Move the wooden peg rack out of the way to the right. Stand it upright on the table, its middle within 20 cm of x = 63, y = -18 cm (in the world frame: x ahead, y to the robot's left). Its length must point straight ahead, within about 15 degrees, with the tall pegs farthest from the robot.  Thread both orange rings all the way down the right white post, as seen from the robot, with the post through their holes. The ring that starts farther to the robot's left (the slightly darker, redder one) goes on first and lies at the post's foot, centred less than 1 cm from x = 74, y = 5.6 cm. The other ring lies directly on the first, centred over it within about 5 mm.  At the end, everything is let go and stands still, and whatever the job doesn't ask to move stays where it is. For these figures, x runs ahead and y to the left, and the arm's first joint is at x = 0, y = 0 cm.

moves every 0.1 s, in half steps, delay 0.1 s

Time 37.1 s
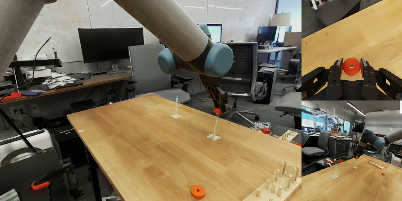C519 R565566409535593506512502401034

hold
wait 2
R500500500
R500504500
R500506500
R498506500
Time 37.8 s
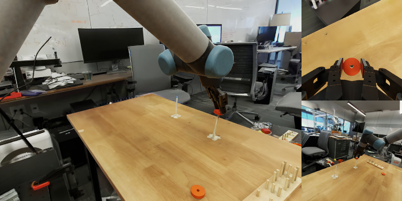C519 R565567409535593506512502401034

R498506499
R498508499
R498508499
R498508499
R496508499
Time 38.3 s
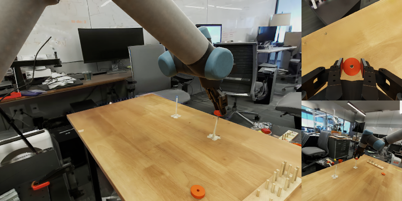C519 R565568409535593506512502401034

R496510499
R496510499
R496510499
R496510499
R496510499
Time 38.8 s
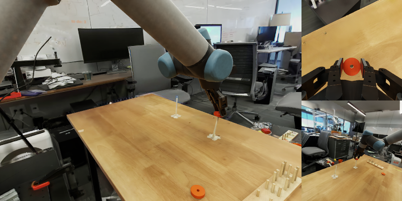C519 R565569409535593506512502401034

R496512499
R496514499
R496518499
R494520499
R494522499
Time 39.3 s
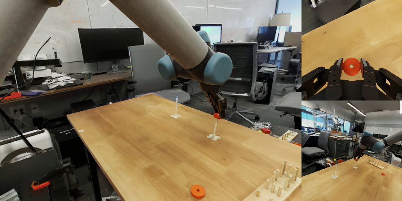C519 R565571409535593506512502401034

R494524499
R494526499
R492526500
R492526500
R494524499
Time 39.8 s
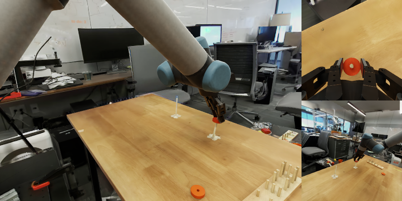C519 R564576409535593506512502401034

R494524499
R494524499
R492526500
R492526500
R494518499
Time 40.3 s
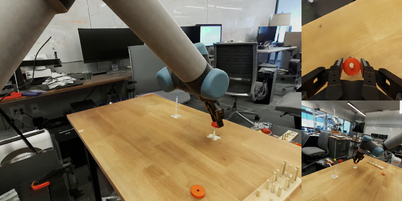C519 R564581409535593506512502401034

R494516499
R494516499
R494518499
R496518499
R496516499
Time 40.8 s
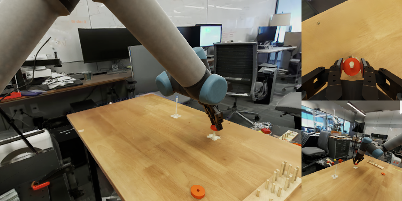C519 R563584409535593506512502401034

R494516499
R494512499
R494512501
R496512501
R496512499
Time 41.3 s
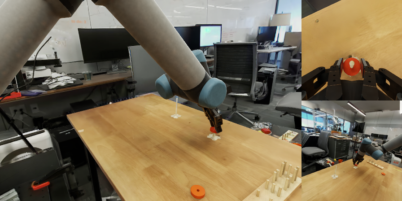C519 R563586409535593506512502401033

R496510499
R496508499
R496510501
R496508501
R496508501
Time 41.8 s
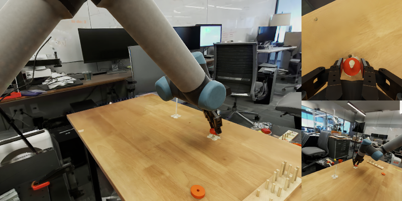C519 R562588409535593506512502401033

R496506501
R496508499
R496508499
R496510499
R496510501
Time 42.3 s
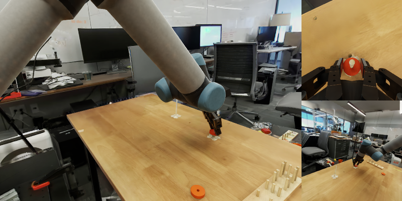C519 R562588409535593506512502401033

R496510501
R496508501
R498506500
R498504500
R496502501
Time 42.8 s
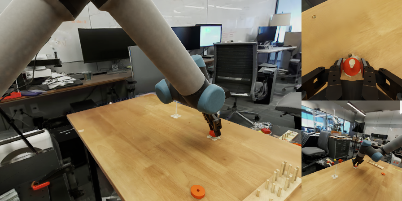C519 R562590409535593506512502401033

R498502500
hold
R498500500500500500531
R498500500500500500531
R498500500500500500531
R500498500500500500522
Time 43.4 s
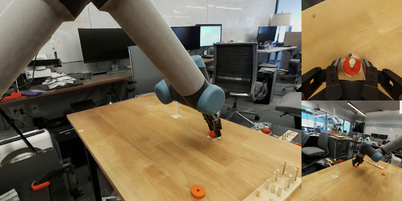C519 R562590409535593506512502401049

R500498500500500500509
hold
hold
R485488497
R470478495
R447464492
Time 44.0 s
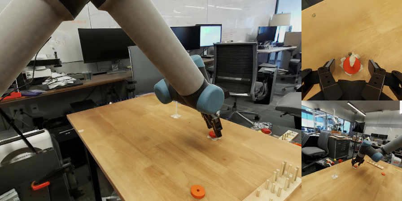C519 R559589408535594506512502401065

R434454491
R419450464499500496500
R417452438501500494500
R434472397500498492500
R455490375500500490500
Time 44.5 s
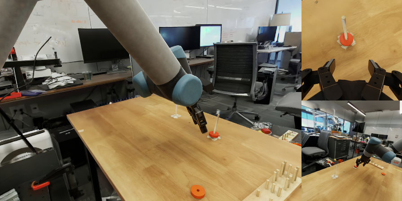C519 R542580398537593506513501401065

R470504359500500490500
R470506359500500490500
R471506361502500491500
R471506363500500492500
R474504375500500492500
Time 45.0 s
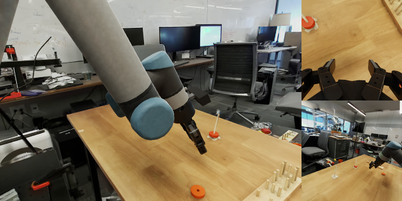C519 R535581370543590506513500401065

R477504386500500492500
R481504404500500492500
R484504415501500494500
R488502433
R489500445501500496500
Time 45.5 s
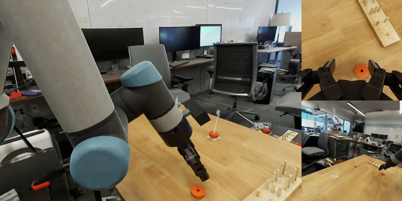C519 R530583346548587506513500401065

R495500470
R499500486
hold
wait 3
R502514500
R500528502
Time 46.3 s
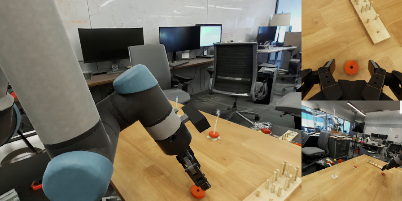C519 R529583341550587506513500401065

R500536502
R500534500
R502528500
R502524500
R502520501
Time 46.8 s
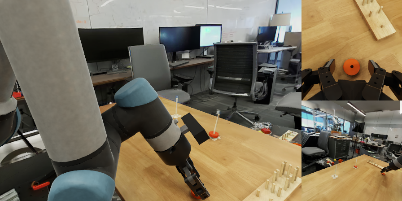C519 R529590341550587506513500401065

R502518500
R502510500
hold
hold
hold
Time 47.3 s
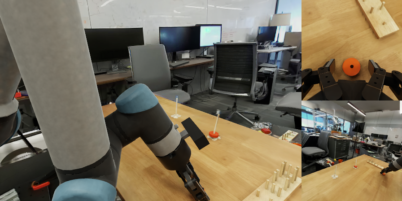C519 R529592341550587506513500401065

R500500502500500500460
R500500502500500502460
R500500500500500502460
R500500500500500500460
R500500500500500500467
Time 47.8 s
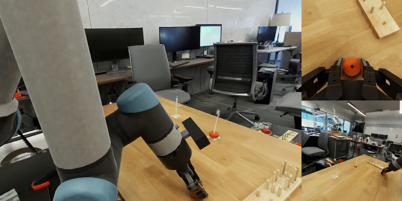C519 R529592341549587506513500401033

R500500500500500500466
R500500500500500500466
hold
hold
hold
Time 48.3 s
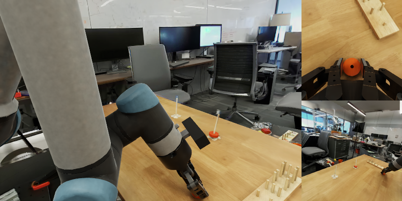C519 R529592341550587506513500401034

hold
R501482504
R504464507
R512440524500500502490
R521430536
R539428567499500504490
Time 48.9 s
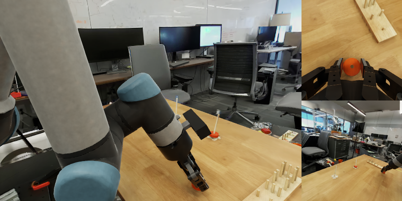C519 R530586344549587506513500401034

R552434588499500506490
R564444610500500508490
R565450616500500510490
R568456619500500510490
R568456621500500510490
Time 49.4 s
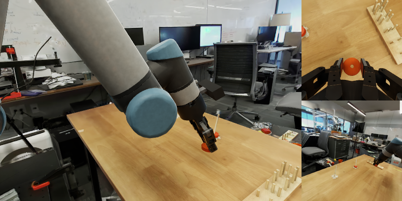C519 R542573365543590506513501401034

R566460618500500508490
R563460616498500509490
R559468607498500509490
R555472600500500508490
R545482584
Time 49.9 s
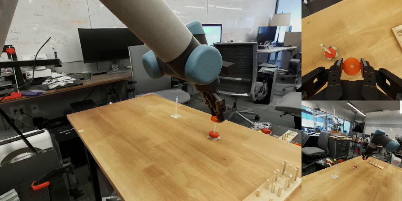C519 R557564391536593506513501401034

R539488575
R531498558
R524504550
R517510535
R513512530
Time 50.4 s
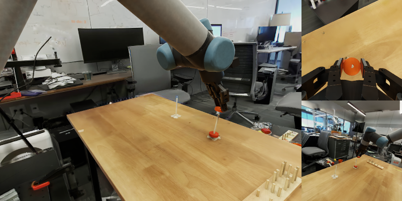C519 R565563405534594506513502401034

R509516518
R503518514
R499518506
R499514504
R500510502
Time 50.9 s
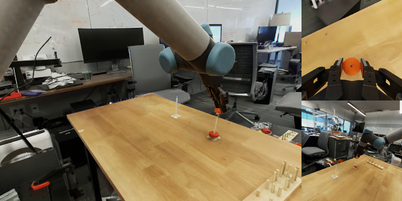C519 R566566409534594506513502401034

R500506502
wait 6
R498502500
R496504501
R496506501
R496506501
